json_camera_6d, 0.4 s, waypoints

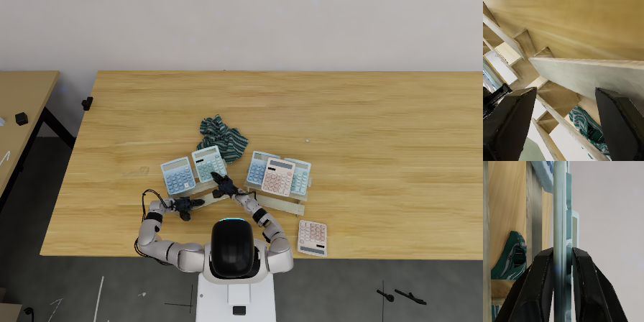R -126 60 1174, -74 -58 35, -1 -51 -86, 12. L -187 185 1199, 73 1 68, -68 14 72, 46. Camera 1192, 0 -51 -86
{"right": {"position": [-0.126, 0.060, 1.174], "rotation": [-0.674, 0.637, -0.373, -0.006, -0.510, -0.860], "gripper": 0.012}, "left": {"position": [-0.187, 0.185, 1.199], "rotation": [0.089, 0.990, -0.106, -0.675, 0.138, 0.724], "gripper": 0.046}}

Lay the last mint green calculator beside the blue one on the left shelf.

{"right": {"position": [-0.129, 0.067, 1.190], "rotation": [-0.675, 0.635, -0.375, 0.002, -0.507, -0.862], "gripper": 0.000}, "left": {"position": [-0.190, 0.196, 1.205], "rotation": [0.075, 0.988, -0.135, -0.697, 0.149, 0.701], "gripper": 0.046}}
